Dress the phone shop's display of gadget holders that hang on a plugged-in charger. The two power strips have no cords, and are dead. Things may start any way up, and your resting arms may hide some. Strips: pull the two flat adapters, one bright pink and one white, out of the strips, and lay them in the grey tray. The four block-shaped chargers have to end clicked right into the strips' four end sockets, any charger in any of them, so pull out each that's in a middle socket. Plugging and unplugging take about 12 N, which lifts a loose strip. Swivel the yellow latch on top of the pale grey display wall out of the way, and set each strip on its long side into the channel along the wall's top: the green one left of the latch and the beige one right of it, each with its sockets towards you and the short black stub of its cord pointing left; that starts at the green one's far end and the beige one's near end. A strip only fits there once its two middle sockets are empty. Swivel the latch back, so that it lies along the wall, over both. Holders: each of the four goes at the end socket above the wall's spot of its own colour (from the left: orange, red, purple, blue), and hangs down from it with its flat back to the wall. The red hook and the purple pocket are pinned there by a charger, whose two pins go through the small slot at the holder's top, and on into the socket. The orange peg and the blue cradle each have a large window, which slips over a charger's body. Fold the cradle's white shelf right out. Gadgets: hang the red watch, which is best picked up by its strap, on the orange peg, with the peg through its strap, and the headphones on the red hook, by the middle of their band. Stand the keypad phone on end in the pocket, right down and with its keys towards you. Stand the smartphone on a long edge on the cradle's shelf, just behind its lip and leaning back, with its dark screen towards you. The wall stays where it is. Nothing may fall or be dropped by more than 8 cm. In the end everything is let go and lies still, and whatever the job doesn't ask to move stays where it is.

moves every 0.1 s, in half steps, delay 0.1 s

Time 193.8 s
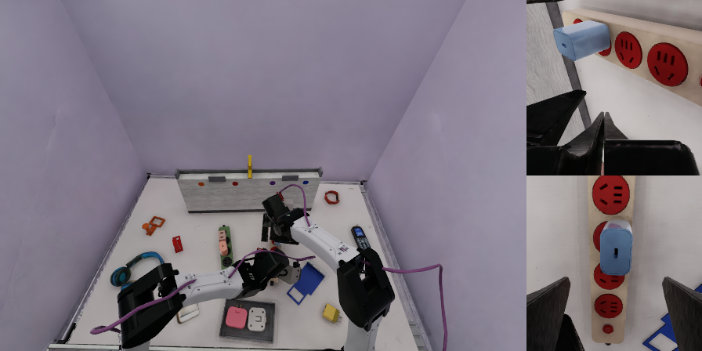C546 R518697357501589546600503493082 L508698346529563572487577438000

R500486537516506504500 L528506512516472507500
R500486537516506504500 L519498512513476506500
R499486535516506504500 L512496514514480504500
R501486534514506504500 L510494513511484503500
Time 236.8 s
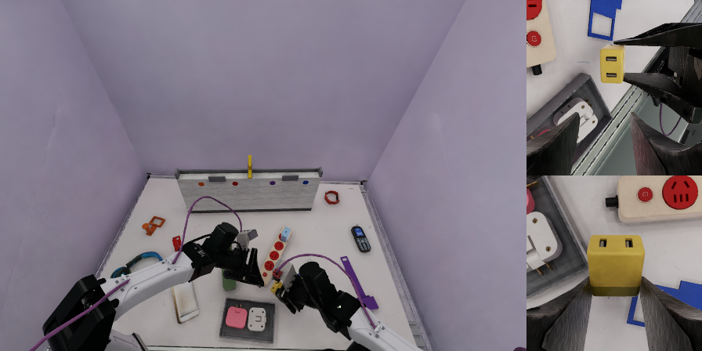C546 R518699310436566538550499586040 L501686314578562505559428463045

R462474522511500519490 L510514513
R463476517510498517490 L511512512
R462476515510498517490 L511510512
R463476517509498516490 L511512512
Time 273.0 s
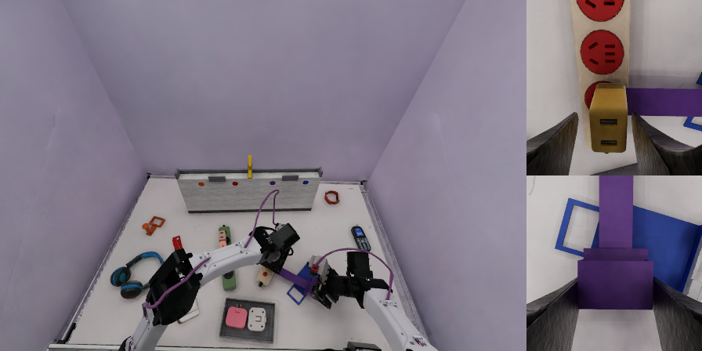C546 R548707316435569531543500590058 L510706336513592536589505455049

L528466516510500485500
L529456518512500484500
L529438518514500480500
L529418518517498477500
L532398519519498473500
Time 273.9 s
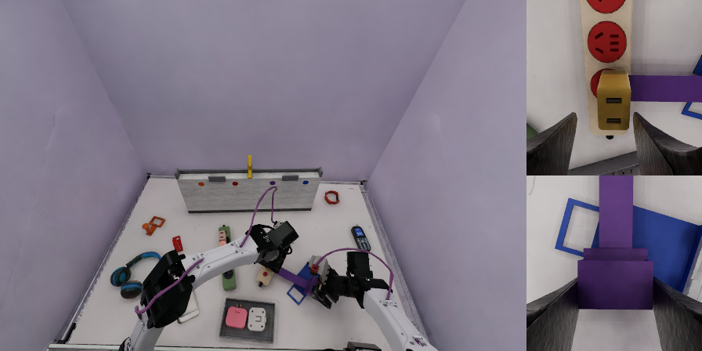C546 R548707316435569531543500590058 L509699335515591538589503455050

L529424518517498477500
L529436518515498478500
L529438518515498478500
L529436518516500479500
L529436518516500479500
L530438520516500479500
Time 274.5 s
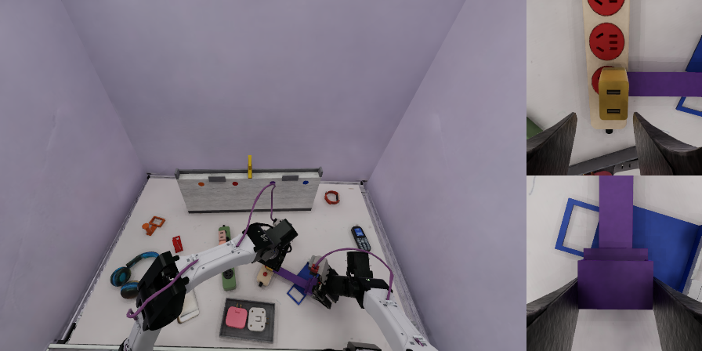C546 R548707316435569531543500590058 L509696335518590539589502455050

L529448518512500481500
L524468514509500488500
L517486509505500493500
L512496505
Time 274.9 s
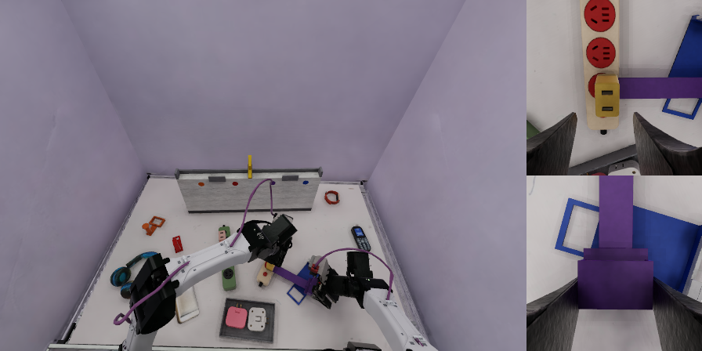C546 R548707316435569531543500590058 L512689337524586544589498455050

L506500503
hold
L502504499
L499506498
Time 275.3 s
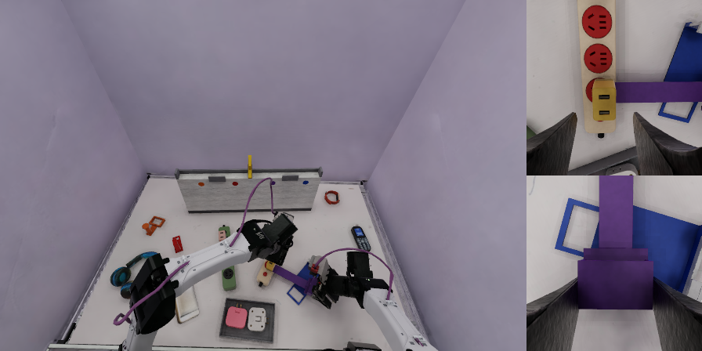C546 R548707316435569531543500590058 L513688338526585545590496456050

L499508498
L497508499
L499508498
L499508498
L499508498
L497508499
L497508499
L497506499
L499506498
L499506498
R500500500498500501514 L495508499500502504460
R500502500498500501514 L489508497502504508460
R500500500498500501513 L477512497506510515460
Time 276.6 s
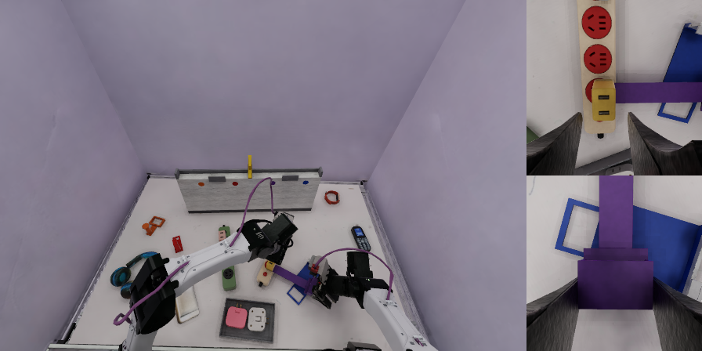C546 R548706316435569531543500590064 L513688338526585545590496456026

L463516496513516523488
R513500495 L448520493518526531495
R522498490 L437516490524532537500
R540486486495502499500 L436496493528536537500
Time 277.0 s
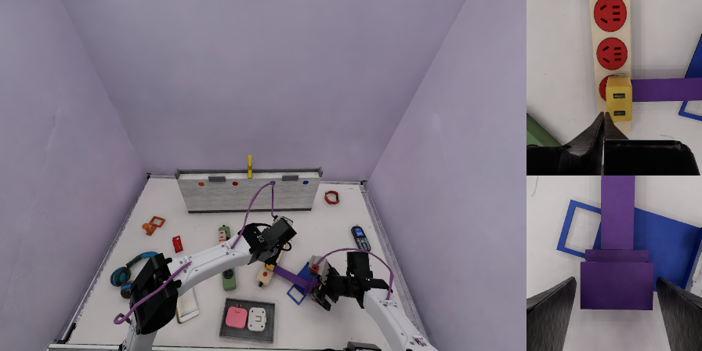C546 R548706316434569531542500591071 L508694338519587546587507451000

R553472488491504496500 L439480498533538534500
R549444504483506491500 L439476503535540533500
R538426517475506489500 L439482503536540535500
R522444510476506491500 L455484505527530526500
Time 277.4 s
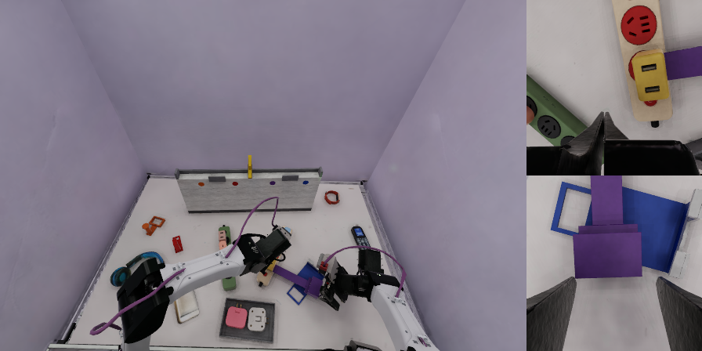C546 R555701317436570532545501589071 L499695336512584553574528439000

R510456513470510487500 L463484508526526524500
R496464514462516483500 L466482508525526523500
R491458528459520482500 L460486502525526523500
R487452549464526477500 L455486498524528525500
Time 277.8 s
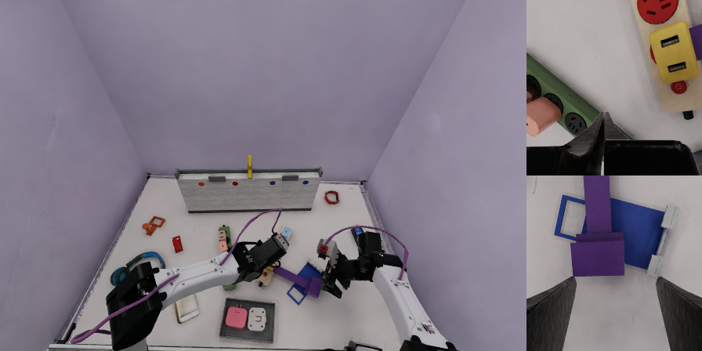C546 R554692322438575525545508589071 L493696336509580559561542433000

R485460550464534474500 L457484502526528524500
R482468545464534474500 L461484504526526524500
R475474549469538474500 L460486502526526524500
R472476551472540475500 L461486504526526524500
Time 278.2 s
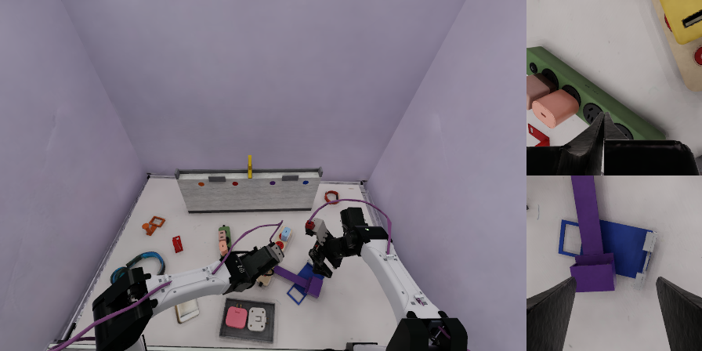C546 R547684331446582519552515584071 L486698335507576565547555431000

R470480552476540475500 L462486501524526525500
R461482553481540474500 L462486501524526525500
R457486553483542475500 L463486503526526524500
R451488551485542474500 L462488501526526524500
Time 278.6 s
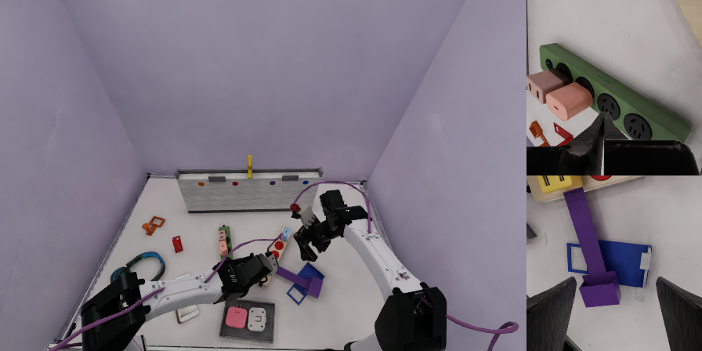C546 R539681339455588517562518576071 L480699334506571570531565431000

R446490550490542475500 L461488504526524524500
R445492548493542476500 L465486504525524523500
R443494545496542477500 L466486506525524523500
R466496533498536480500 L477484504519520517500
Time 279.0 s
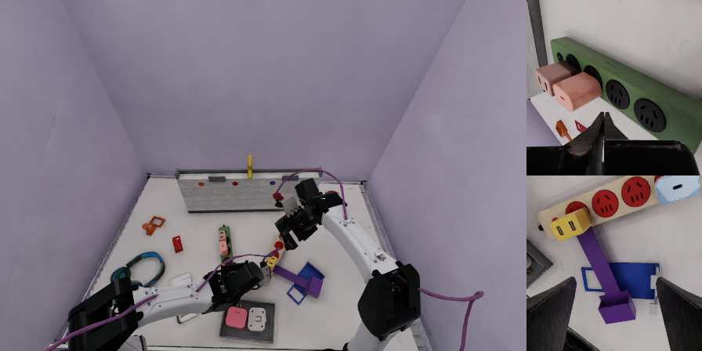C546 R526679346463591517572516567071 L474700334506566575515574434000

R463500533499536482500 L482488508518516515500
R460502530502538483500 L484492512517516513500
R440500537504538484500 L477502513517516513500
R452500532505532485500 L480502509513512511500
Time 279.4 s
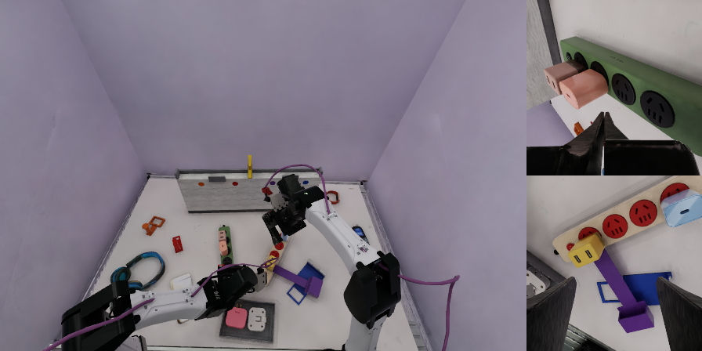C546 R516679349470593520580514558071 L472701334508562578504578438000

R451504528505532485500 L486500515511508507500
R453506527508534486500 L492498523511506503500
R439506531511538487500 L489508525509504504500
R453508523509530488500 L485514518506502506500
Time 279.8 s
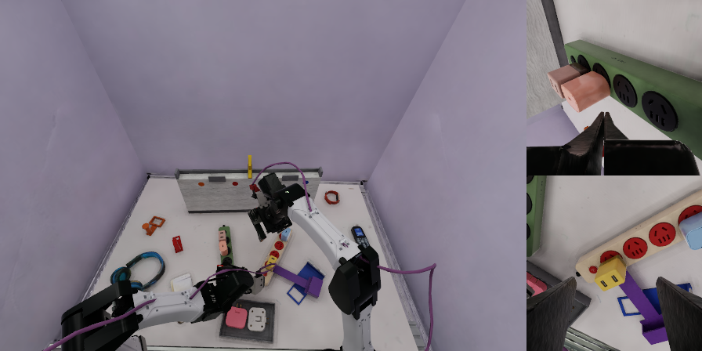C546 R505679351474594523585511551071 L471701336510558581499581442000

R452510521510532490500 L486518512504502507500
R452512521511534491500 L489518509
R439512526516536491500 L491518508
R450510522514530492500 L488516507
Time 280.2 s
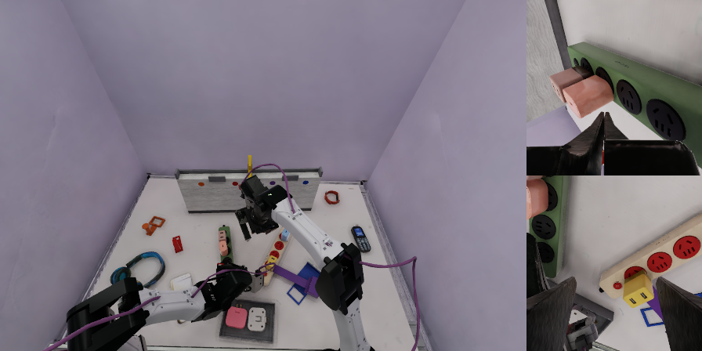C546 R494681352477594526589510544071 L471703338510556582497583444000

R450516517514530492500 L489514504
R452520516514532492500 L488510503
R440520521518536494500 L488512500
R455518519515530494500 L488512500
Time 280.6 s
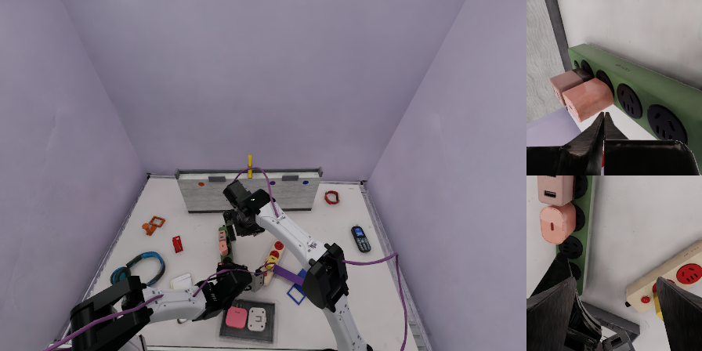C546 R483684351479593531593508537071 L471703339510556582497583444000

R456524512516530495500 L486512499
R462522515516530495500 L487512498
R461522520519530496500 L492508498
R457520522520526498500
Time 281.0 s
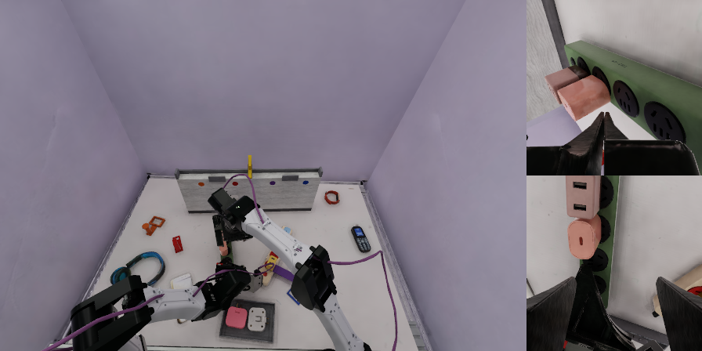C546 R474688349482593533595508530071 L469704339509556582496583444000

R468520521520524498500
R477516525520522498500
R480508530521522500500
R484510532518520499500
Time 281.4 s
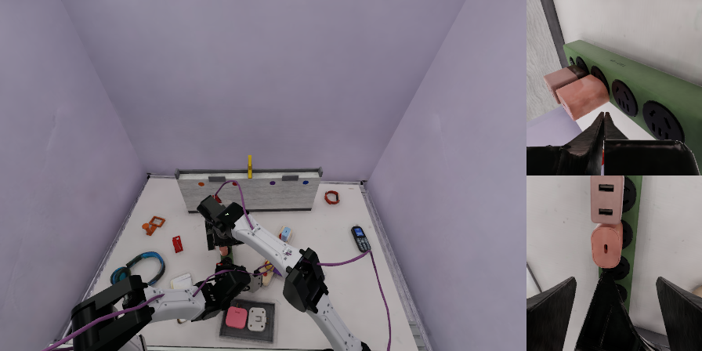C546 R468692346484592536596507525071 L469704339509556582495583444000

R486512531518518499500
R486510531518516499500
R492502530518516499500
R494506529518514499500
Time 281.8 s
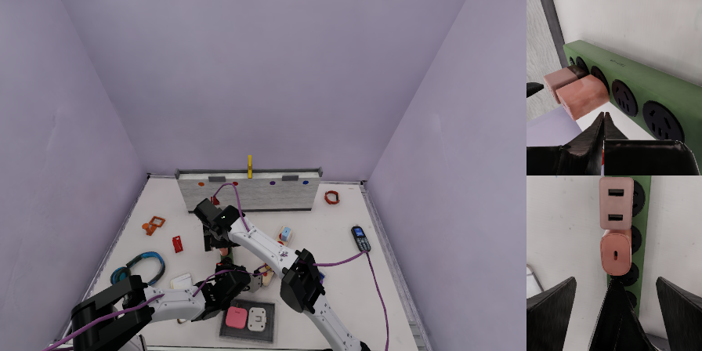C546 R465694346484591538597507522071 L469704339509556582496583444000

R496510530515514498500
R499512531515514498500
R503512529513514495500
R506514527513512495500
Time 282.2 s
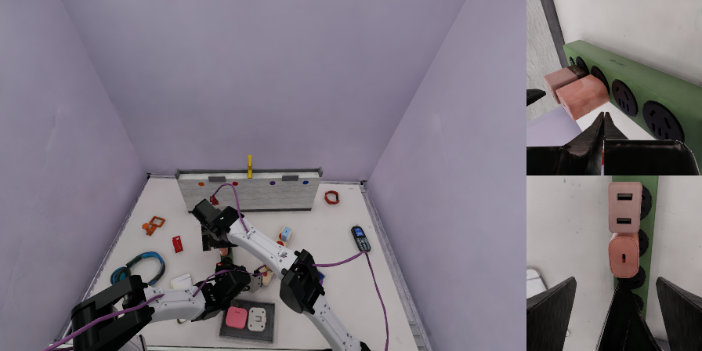C546 R463693347483590539597509521071 L469704339509556582496583444000

R508514526512512493500
R508510526512510493500
R510508525512510493500
R508508521512510493500
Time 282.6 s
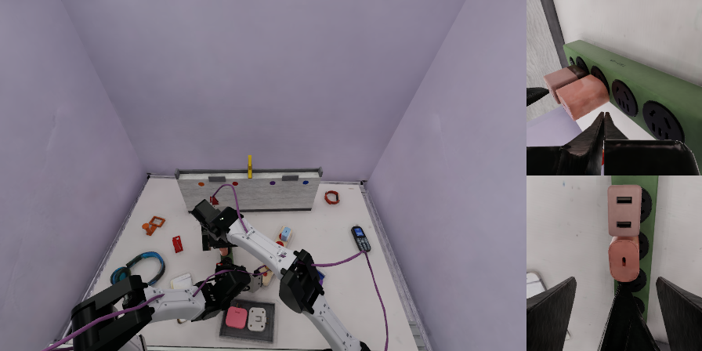C546 R464694347484590540598508520071 L469704339509556582496583444000

R506502518510508497500
R504498514508506498500
R502498508
R504500502
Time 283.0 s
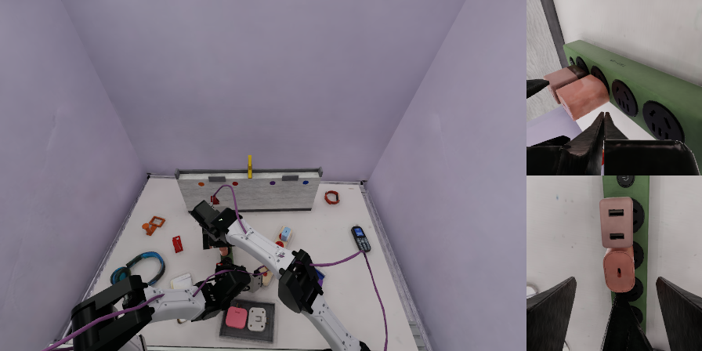C546 R464695350487588545598506517071 L469704339509556582496583444000

hold
hold
hold
hold
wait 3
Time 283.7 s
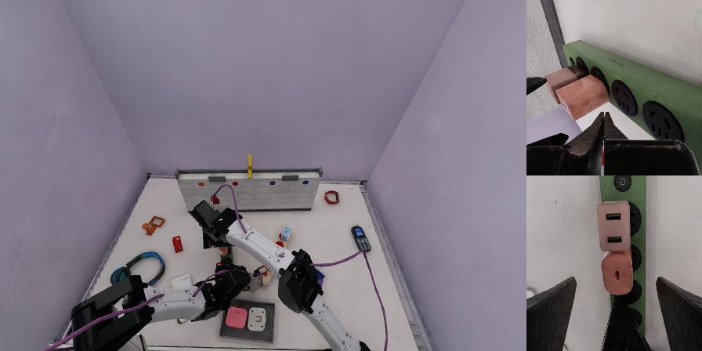C546 R464695350488588546599505516071 L469704339509556582495583444000

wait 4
R499496498
hold
hold
hold
R499506498499490498481 L503508510497500499500
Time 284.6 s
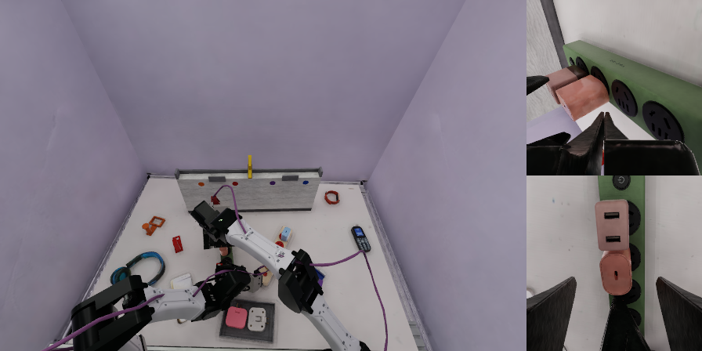C546 R464696350488588545599505516071 L469704339509556582495583444000

R498514497499482494481 L507518519
R499526498498482492485 L506520518
R498528501499486494500 L506514518499500498500
R498528501497492495500 L512498516
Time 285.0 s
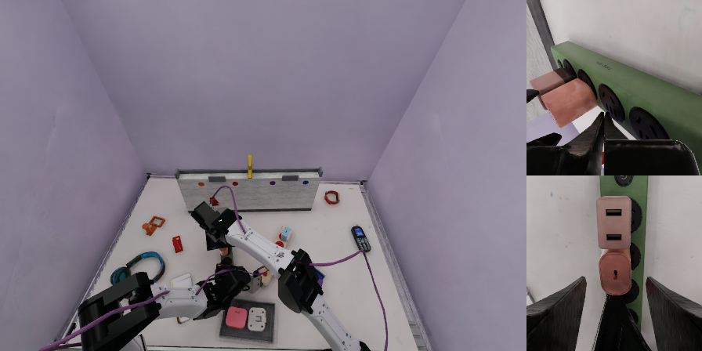C546 R465697349488589544598503521052 L468709339507559580493580441000

R498534501497494495500 L513492515503500494500
R498536501497496495500 L511496515
R499536503497496495500 L510498513
R499536503497498495500 L509502511501500497500
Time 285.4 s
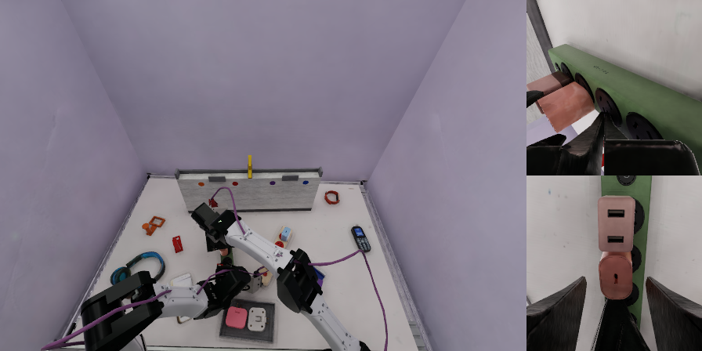C546 R464699349488589543597502522052 L469709339508559580494580441000

R501536502497498495500 L506508506497500499500
R501534502497498495500 L504512502496502500500
R501530502497498495500 L503516501493502500500
R499526503 L503514501493502500500
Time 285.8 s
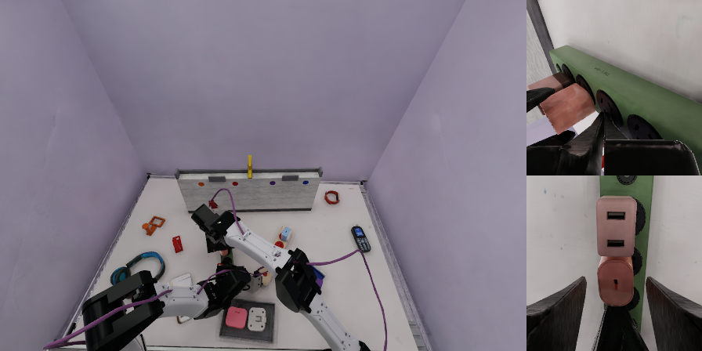C546 R464701349489590542597502522052 L469709339509559580494581441000

R499524503 L501514502494500501500
R499518503 L501514502494500501500
R498510504 L501514502494500501500
R498508504 L501514502494500501500
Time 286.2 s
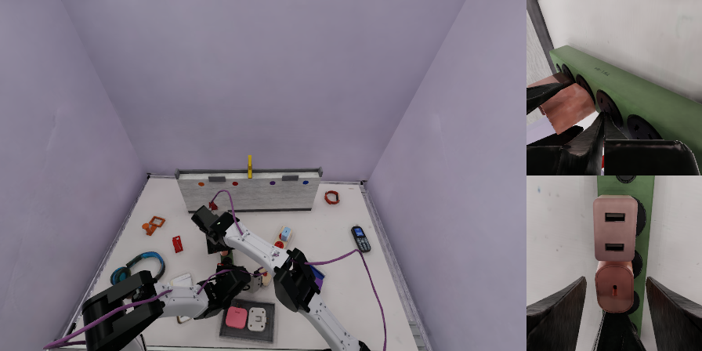C546 R465703349490590541597500522052 L469709339509559580494581441000

R498508504 L501514502494500501500
R498506504 L501514502
R498502504 L500514500494502501500
R498494504 L499514498494502501500
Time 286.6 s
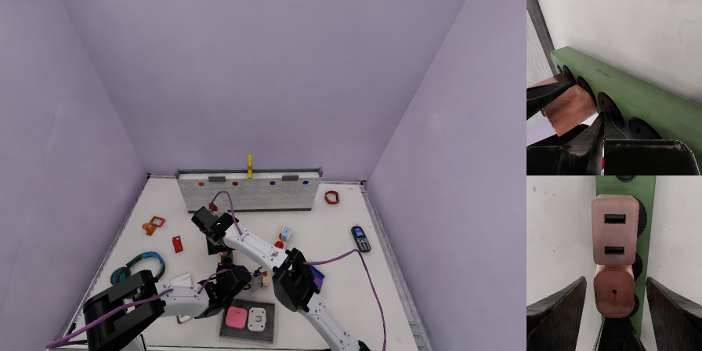C546 R465705349491591541597499523052 L469709340508559580494581441000

R498490504 L497514495
R498490504 L499514494
R498492501 L499514494
L499514494
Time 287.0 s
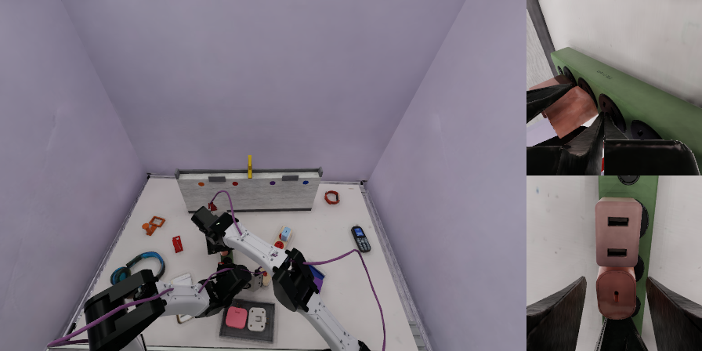C546 R464705350490591541597500524052 L469709340508559580494581441000

L497514495
L497514495
R502500499500500500460 L496522489490502503500
R502500499500500500460 L494530485486504504500
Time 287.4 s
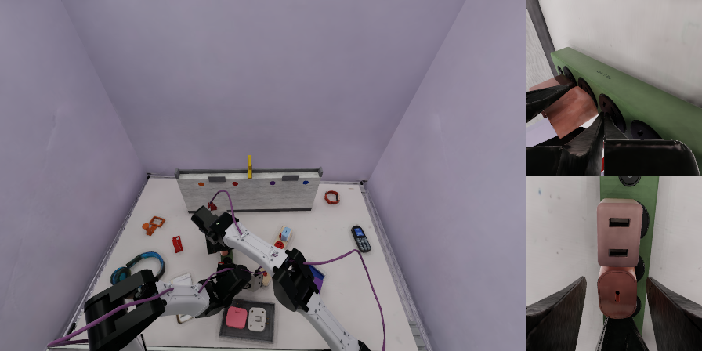C546 R464704350490590541597500524047 L469709340508559580494581441000

R502500499500500500460 L491540480484504505500
R500500500500500500471 L490546475481506507500
R500500500500500500471 L489550474479506508500
R500500500500500500471 L487554470476506507500
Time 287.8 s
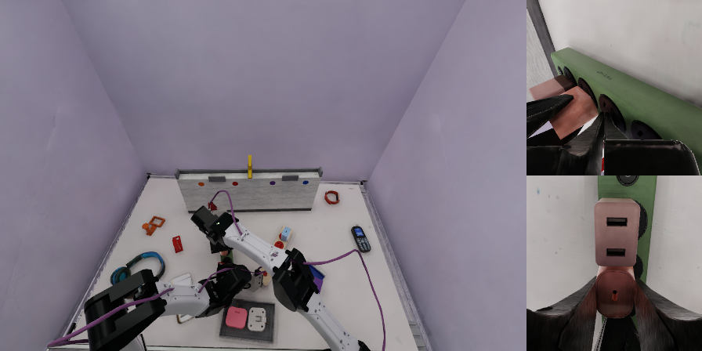C546 R464704350490590542597499524029 L470709341508559580494581441000

L485558467474506508500
L484564465473506509500
L482568462471508510500
L483572459468508509500
L483570459468508509500
L481570460468508509500
L481570460469508511500
L481570460469508511500
L483570459468508509500
L481570460468508509500
L481570460469508511500
L483570459469508511500
L483570459468508509500
L481570460468508509500
R494482501503500505490 L482570457469508511500
R486464504506500510490 L482570457468508509500
R481450504507498512490 L482570457468508509500
R477436504509498516490 L480570458468508509500
R475428505511498519490 L480570458469508511500
R471418505512498521490 L482570457468508509500
R468410505513498523490 L480570458468508509500
R466400506514496524490 L482570457468508509500
R465396507515496526490 L482570457469508511500
R463392508516496528490 L482570457469508511500
R464388502516496528490 L480570458468508509500
R466386497515496526490 L480570458468508509500
R466382494515498526490 L482570457468508509500
R468380488515498526490 L482570457469508511500
R469376483515496526490 L480570458468508509500
R469376483515496526490 L480570458468508509500
R468378484515496526490 L482570457468508509500
R468378484515496526490 L482570457468508509500
R468378484515496526490 L482570457468508509500
R468378484515496526490 L480570458469508511500
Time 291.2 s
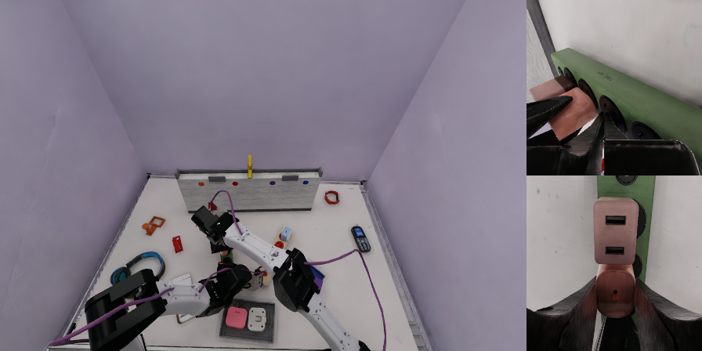C546 R465704350490590542597500524029 L470709341508559580494581441000

R468378484515496526490 L480570458468508509500
R469382486514496524490 L482570457468508509500
R472406491512498521490 L482570457468508509500
R493474508505502509490 L482570457468508509500
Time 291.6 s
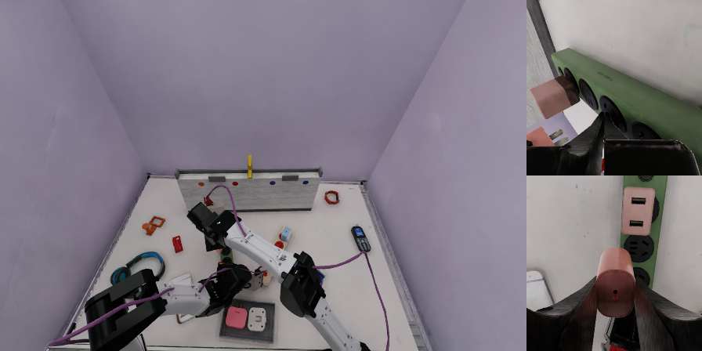C546 R460688345478586547596509528029 L470709341508559580494581441000

R516538528497508495490 L482570457468508509500
R524566525493508488490 L482570457468508509500
R522564522494506485490 L482570457468508509500
R516560512495504487490 L482570457468508509500
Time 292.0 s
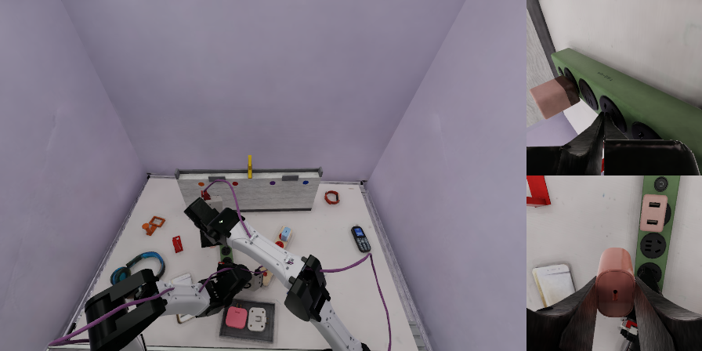C546 R458682346474583549595514528029 L470709341508559580494581441000

R507544500496502489490 L482570457468508509500
R505514497 L482570457468508509500
R500490500 L482570457468508509500
R500482500 L482570457468508509500
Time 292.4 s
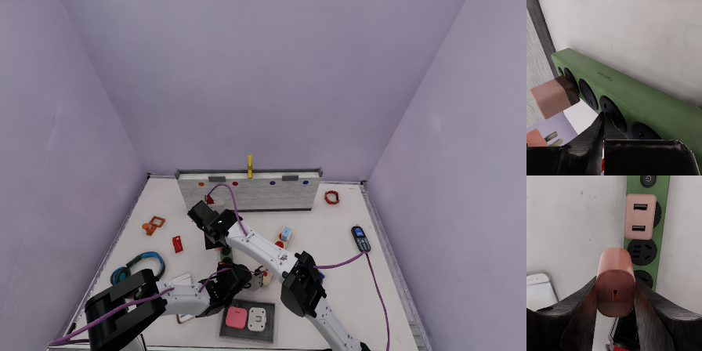C546 R460691348480586546596509526029 L470709341508559580494581441000

R499482498 L482570457468508509500
R499482498 L482570457468508509500
R496482498 L482570457468508509500
R496484498 L482570457468508509500
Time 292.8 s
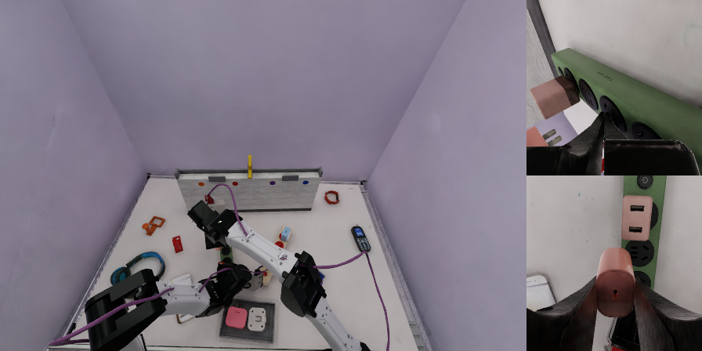C546 R461690348481586547596508525029 L470709341508559580494581441000

R495484496 L482570457468508509500
R496492498 L482570457468508509500
R498496497 L482570457468508509500
R500496500 L482570457468508509500
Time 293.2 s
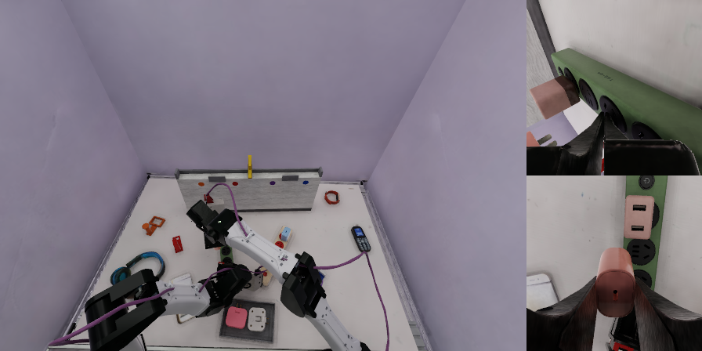C546 R460689348480586547596508525029 L470709341508559580494581441000

R500494500 L482570457468508509500
R500496500 L482570457468508509500
R500496500 L487550466479506508500
R500496500 L492530474490502506500
R500496500 L496510486497500502500
R500496500 L500490496504498500500
R500496500 L496492498
R500496500 L497494495
L497486488504498500500
R500496500 L498478480
R500496500 L491464461507494492500
L484450440509490488500
L476440422512486481500
L469430419518478476500
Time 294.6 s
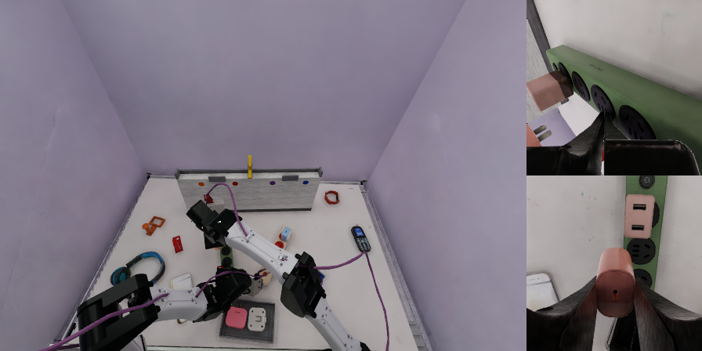C546 R460689348480586547596508525029 L470708335510560579495580440000

L463434429518474476500
L452442429521466472500
L442450427521462469500
R500504500 L446460446521466476500
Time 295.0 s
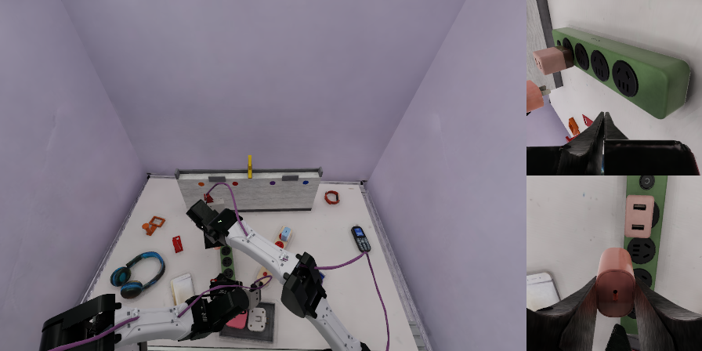C546 R460688348480585548596509525029 L468701323512557581508581442000

R500504500 L443462457523464473500
R500504500 L439464466525460467500
R500504500 L432464470529456462500
R500504500 L434462473531456457500
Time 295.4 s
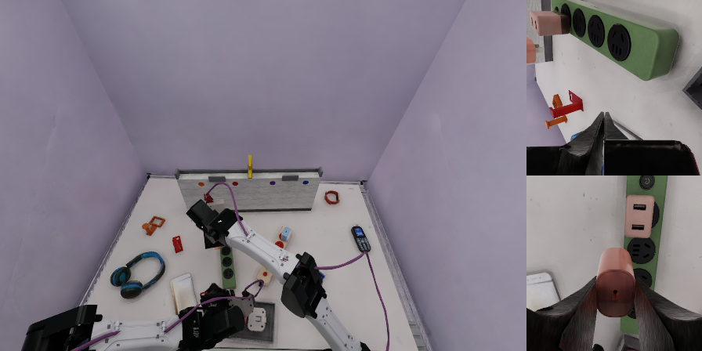C546 R460688348480585548596509525029 L463700314509553585524581447000

R500504500 L434464485532454456500
R500504500 L433468492532454456500
R500504500 L434470501532456456500
R500504500 L435472507534456455500
